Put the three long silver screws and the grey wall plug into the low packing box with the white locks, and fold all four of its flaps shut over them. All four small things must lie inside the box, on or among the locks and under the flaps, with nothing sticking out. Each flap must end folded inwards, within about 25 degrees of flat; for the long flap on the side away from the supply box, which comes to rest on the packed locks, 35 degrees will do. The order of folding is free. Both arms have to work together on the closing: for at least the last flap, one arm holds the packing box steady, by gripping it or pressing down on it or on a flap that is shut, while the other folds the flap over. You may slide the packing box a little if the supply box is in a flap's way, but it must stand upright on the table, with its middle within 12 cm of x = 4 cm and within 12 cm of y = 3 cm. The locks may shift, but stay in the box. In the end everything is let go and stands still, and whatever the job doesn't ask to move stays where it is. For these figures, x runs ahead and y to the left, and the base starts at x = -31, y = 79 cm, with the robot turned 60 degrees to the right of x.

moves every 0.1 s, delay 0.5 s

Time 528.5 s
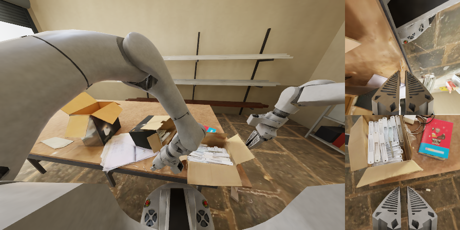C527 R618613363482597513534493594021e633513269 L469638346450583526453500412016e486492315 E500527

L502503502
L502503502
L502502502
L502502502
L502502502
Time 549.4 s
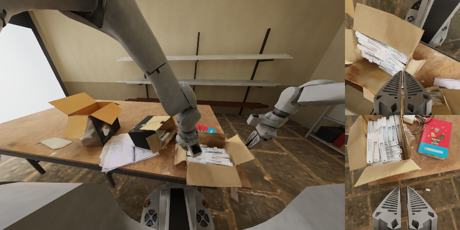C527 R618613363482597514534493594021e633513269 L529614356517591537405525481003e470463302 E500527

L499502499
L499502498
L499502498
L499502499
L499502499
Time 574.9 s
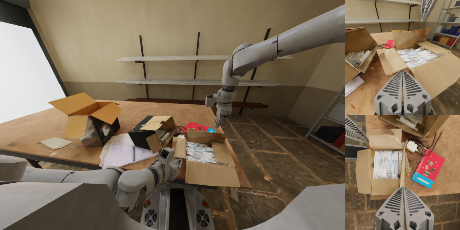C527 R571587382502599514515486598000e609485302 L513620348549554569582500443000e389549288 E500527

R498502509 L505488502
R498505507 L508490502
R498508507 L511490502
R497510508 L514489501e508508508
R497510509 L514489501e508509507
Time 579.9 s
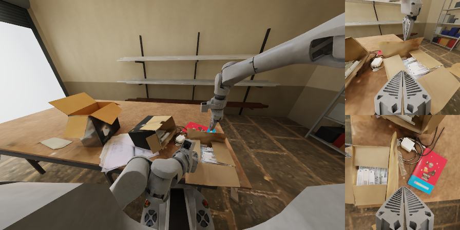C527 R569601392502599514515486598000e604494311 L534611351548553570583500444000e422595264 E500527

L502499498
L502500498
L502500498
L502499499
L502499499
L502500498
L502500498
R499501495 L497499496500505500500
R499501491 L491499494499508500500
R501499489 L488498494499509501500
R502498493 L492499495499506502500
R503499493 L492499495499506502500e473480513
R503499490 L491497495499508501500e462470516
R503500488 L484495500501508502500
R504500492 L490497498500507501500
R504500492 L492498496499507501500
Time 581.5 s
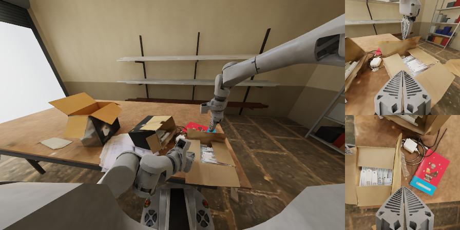C527 R567602388501599514514486598000e606493310 L530612349553555564577500436000e412589265 E500527

R504501490 L490498495499508501500e470463507
R503502489 L488498495499508501500e467457506
R504501493 L489497499500505501500
R504502493 L490498497500506501500
R503504491 L490498494499509501500
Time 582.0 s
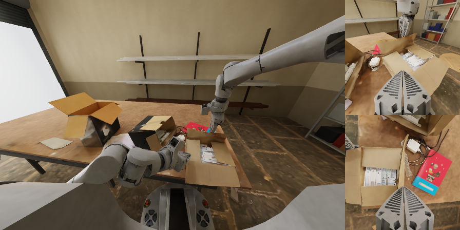C527 R566602383501599514514486598000e608492308 L525611347560558556568501426000e399577269 E500527

R503506489 L486501494499509502500
R504504492 L489502498499506502500
R504504493 L491506496499506501500
R503506492 L491507496499508501500
R503508490 L490510494498509502500
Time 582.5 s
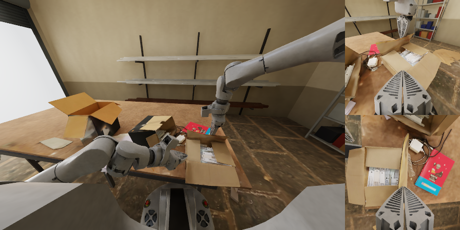C527 R566604379501599514514486598000e609492306 L520610344566559546557501418000e388562270 E500527

R504506493 L492506498499506502500
R504507494 L495506499500505501500
R504510494 L498510497500506500500
R503513492 L498512497499506501500e501502500
R503510493 L498508498499504501500e501506500
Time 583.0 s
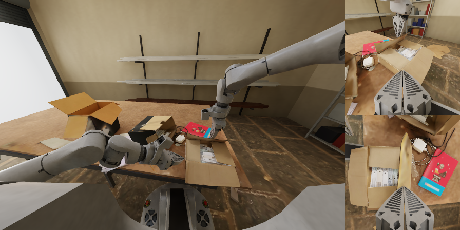C527 R565606375501599515514485598000e611493305 L515614340570562535545500411000e383551268 E500527

R504509495 L499509497499505500500
R504510497 L498512496499506500500
R503512496 L498512497499506501500
R503509496 L499506500500504501500
R503508497 L500505501500504500500
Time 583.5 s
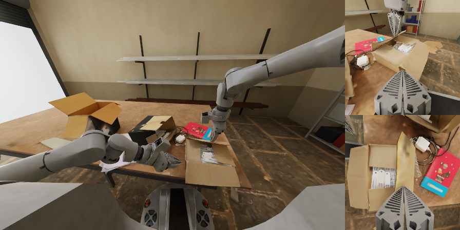C527 R565610372501599515514485598000e612495305 L513618339571564528536501407000e382548269 E500527

R504509498 L500509498500506500500e503508503
R503510498 L500510499500507501500e504509504
R503508499 L502507498499505500500
R503505499 L504505502
R503503500 L506508501501502500500
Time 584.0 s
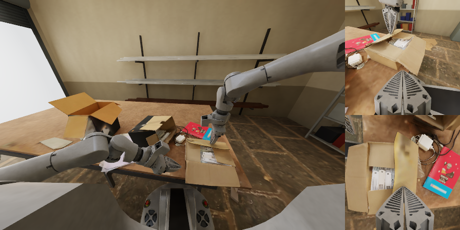C527 R565614371501599515514485598000e612497306 L512625336572566520527499404000e383549270 E500527

R503502501 L506507500
R503502501 L507504503
R503502501 L508505503
R502502501 L508504502
R502502501 L505503502
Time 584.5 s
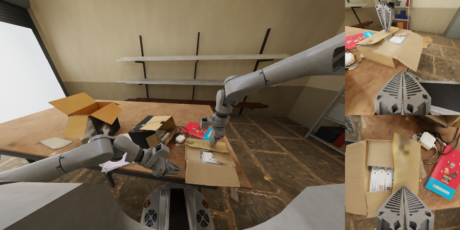C527 R565617371502599514515486598000e612498306 L512631334572567514520499402000e384553272 E500527

R502502501 L504503503
R502502501 L505504503
R502502501 L505503503
R502502501 L505503503
R502502501 L504503503
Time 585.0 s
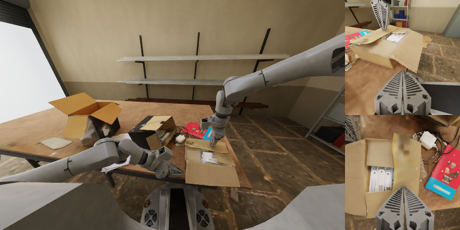C527 R565618371502599514515486598000e612499306 L515634334573567514519500402000e386556274 E500527

R502502501 L504501503
R502502501 L504500503
R503502501 L504500503
R503502501 L503500503
R502502501 L503500503
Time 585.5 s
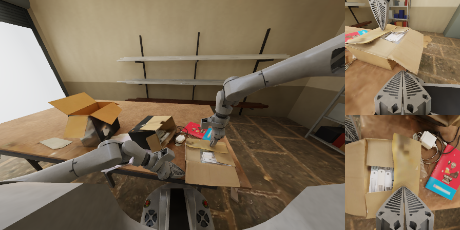C527 R565618371502599514515486598000e612499306 L518636335573567514519500402000e388559275 E500527

R502502501 L503500503
R503502500 L503500503
R503502500 L503500502
R503502501 L504500502
R503502501 L505499502
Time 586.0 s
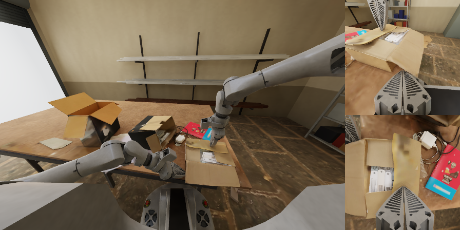C527 R565618371502599514515486598000e612499306 L520636335573567514519500402000e389561276 E500527

R502502500 L507498501
R502502500 L507497500
R503502501 L507495500
R503502500 L507494499
R503502500 L506494499
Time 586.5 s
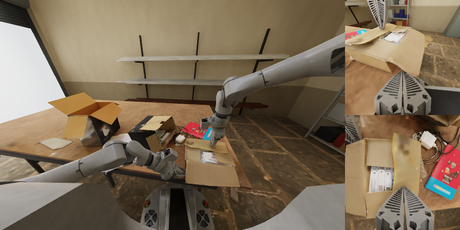C527 R565618371502599514515486598000e612499306 L521637336572568515520500402000e390562277 E500527

R503502500 L506494499
R503502500 L506494499
R503502500 L506494499
R503502500 L506494499
R503502500 L506494499
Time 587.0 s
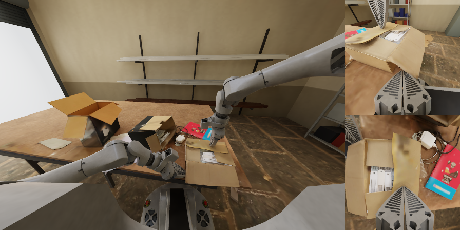C527 R565618371502599514515486598000e612499306 L521638336572568515520500402000e391563277 E500527

R503502500 L506494499
R503502500 L506494499
R503502500 L506494499
R502502500 L506494499
R502502500 L505494499
R503502500 L506489497
R503502500 L506483494500502497500
R503502500 L506480493500502497500
R502502500 L506486493
R502502500 L506487492
R503502500 L506484491
R503502500 L506482489
R502502500 L506487490
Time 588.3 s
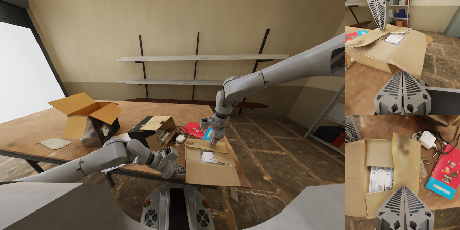C527 R565618371502599514515485598000e612499306 L521634336572567515520500402000e390562277 E500527

R502502500 L505488491
R502502500 L503487494499501499500
R502502500 L503485494
R503502500 L502489497
R503502500 L502488498
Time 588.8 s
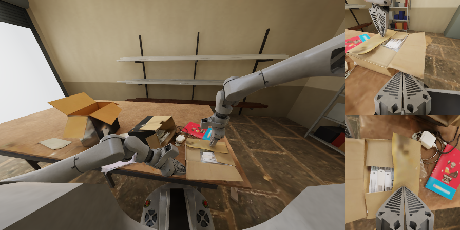C527 R565618371502599514515485598000e612499306 L523627333573566514519500402000e389560277 E500527

R502502500 L502485499
R502502500 L503483500
R502502500 L503487500
R502502500 L503487501
R503502500 L503485503
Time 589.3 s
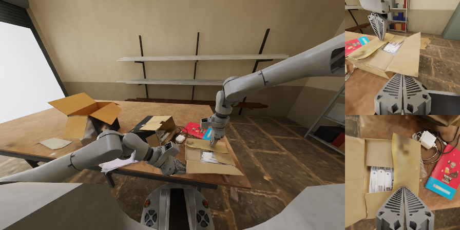C527 R565618371502599514515485598000e612499306 L523622332574566513519499402000e389559277 E500527

R503502500 L503484504
R502502500 L503488503
R502502500 L504489504e499493507
R502502500 L504487506e500492510
R502502500 L502486512
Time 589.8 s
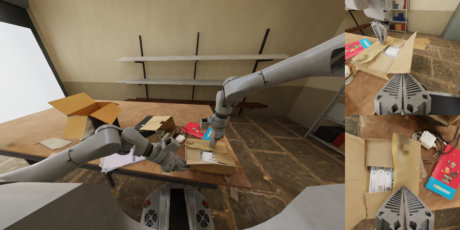C527 R565618371502599514515485598000e612499306 L523616332574566513519499402000e389559279 E500527

R503502500 L502491508
R503502500 L504493508
R502502500 L505493509
R502502500 L505491512e502493513
R502502500 L504493508e500491509
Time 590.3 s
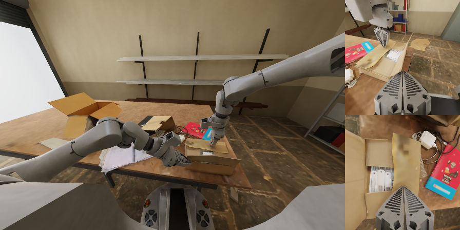C527 R565618371502599514515485598000e612499306 L525611335574566513518499402000e390557283 E500527

R502502500 L504493512
R503502500 L506494513
R503502500 L507494515
R502502500 L504496511
R502502500 L504497511e501492508
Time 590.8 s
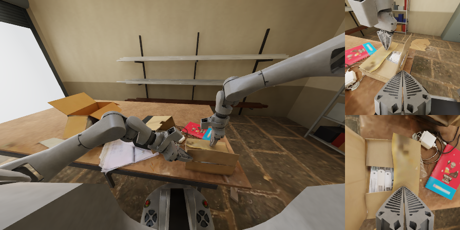C527 R565618371502599514515485598000e612499306 L526608339574566513518499402000e392556288 E500527

R502502500 L505500513e502492510
R502502500 L506496517
R503502500 L506496512
R503502500 L507498511
R502502500 L507500512
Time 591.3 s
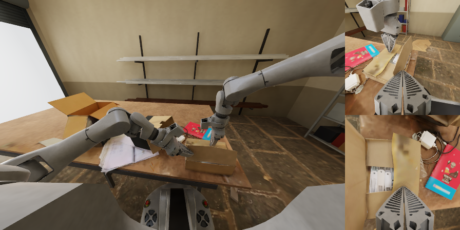C527 R565618371502599514515485598000e612499306 L529608344574567512518498402000e395555293 E500527

R502502500 L507499512
R503502500 L507500511
R502502500 L508502511e504496508
R502502500 L509504511e505496509
R502502500 L509502513
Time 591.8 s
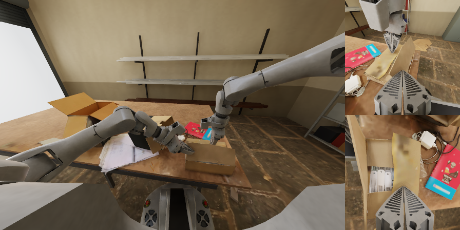C527 R565618371502599514515485598000e612499306 L531609350574567513518499402000e397554297 E500527

R503502500 L506500509
R503502500 L503497504
R502502500 L501497501
R502502500 L501498501
R503502500 L500492501
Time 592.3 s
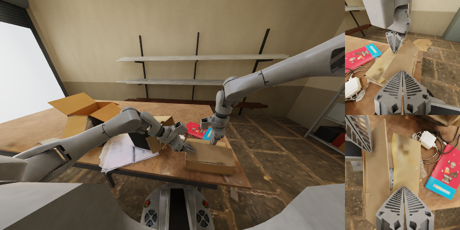C527 R565618371502599514515485598000e612499306 L534612355574567513518499402000e400554301 E500527

R503502500 L498486500
R502502500 L497485498
R502502500 L497486498
R503502500 L497485498
R503502500 L498486498
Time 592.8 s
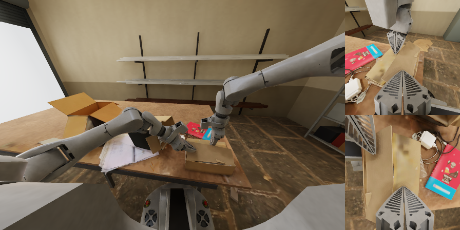C527 R565618371502599514515485598000e612499306 L535611356574566513519499402000e400553302 E500527

R502502500 L498486497500501499540
R502502500 L497484497500501499540e493486500
R503502500 L497484497500500500534e494484502
R502502500 L498486501501500500513
R502496500 L498488500500501500506
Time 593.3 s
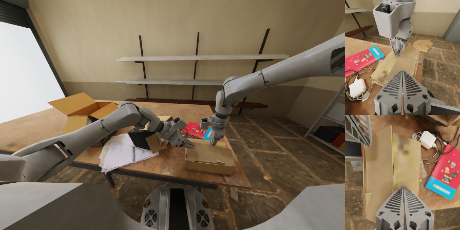C527 R565618371502599514515485598000e612499306 L533605356574566514519499402000e399550302 E500527

R503490500 L497486499
R503485500 L496484499
R503485500 L497485498
R504485501500500500540 L497485497e494484500
R505485501500500500540 L497484498e493481500
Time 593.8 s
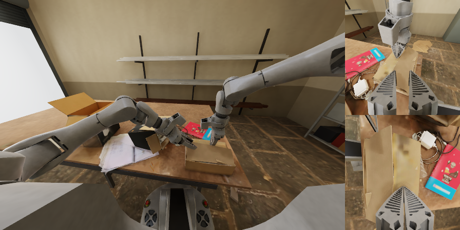C527 R565618371502599514515486598000e612498306 L532599355574566513518499402046e397546302 E500527

R504484501500500499535 L497481502
R503484501500500499513 L498483500
R503488501500501499506 L498490499
R504492502 L500495499e496489499
R504493501 L501498498e496489499
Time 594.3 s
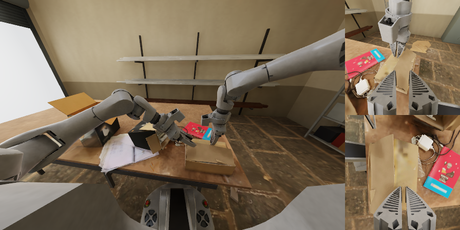C527 R565611371501599514515486598035e612495305 L529592354574566512518498402046e396542303 E500527

R503493502 L501494502
R504494502 L501496501
R504494502 L502497499
R504493502 L502497499
R504493502 L501497499e497492499
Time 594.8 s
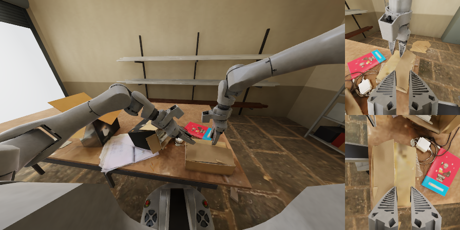C527 R565606371501599514514487598048e612493303 L529589354574566513518499402046e395537303 E500527

R504494502 L501497499e497491499
R504494502 L501495502
R504494502 L502496500
R504493502 L502497499
R504493502 L502497499
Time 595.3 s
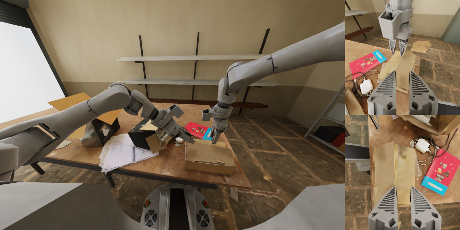C527 R565604371501599513515487598048e612491303 L529589354574566512518498402046e394536303 E500527

R504495503 L502497499
R504497502 L502497499
R504498502 L501498500e498495499
R504498502 Le498495499
R504498502 L500498502
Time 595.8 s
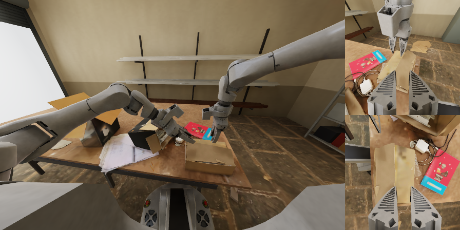C527 R565602370501599513515487598048e612491302 L528589355574566513518499402046e394534303 E500527

R504498502
R503499501
R502499501
hold
hold
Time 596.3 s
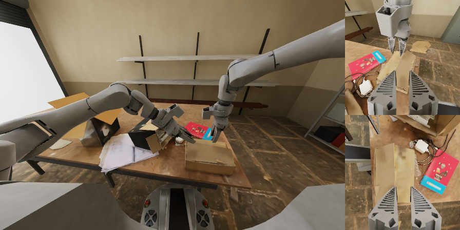C527 R565601371501599514515486598048e612490302 L529588354574566513518499402046e394533303 E500527

hold
hold
hold
hold
hold
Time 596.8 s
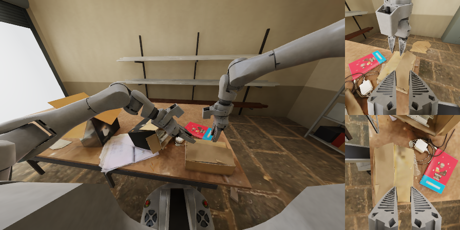C527 R565601371501599514515486598048e612490302 L529588354574566513518499402046e394533303 E500527

hold
hold
hold
hold
hold
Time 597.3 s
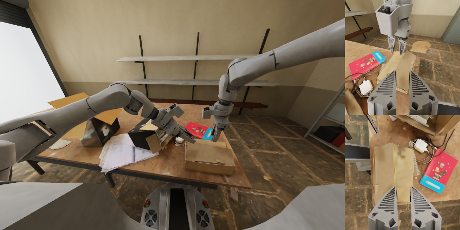C527 R565601371502599514515486598048e612490302 L529588354574566513518499402046e394533303 E500527

hold
hold
hold
hold
hold
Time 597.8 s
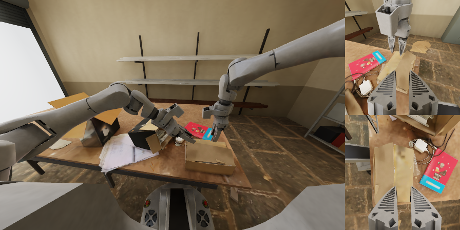C527 R565601371502599514515486598048e612490302 L529588354574566513518499402046e394533303 E500527

done
